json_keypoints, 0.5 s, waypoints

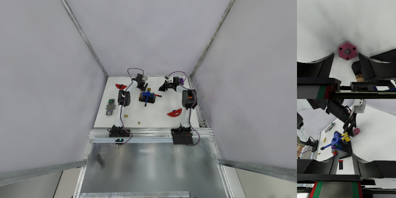R 457 -114 123, 19 96 -20, 83 -27 -50, 45. L 537 97 19, 39 -27 -88, -55 -83 1, 86. Camera -146 2 970, 49 1 -87, -1 -100 -2
{"right": {"points": [433.8, -229.2, 147.2, 430.2, -105.2, 139.1, 483.8, -122.7, 107.0]}, "left": {"points": [489.6, 130.1, 124.2, 507.7, 53.2, 19.5, 566.0, 141.5, 18.2]}}

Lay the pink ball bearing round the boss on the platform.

{"right": {"points": [433.8, -229.2, 147.2, 430.3, -105.2, 139.1, 483.5, -122.6, 107.1]}, "left": {"points": [492.1, 123.7, 122.1, 515.2, 50.5, 18.1, 568.3, 130.8, 17.8]}}
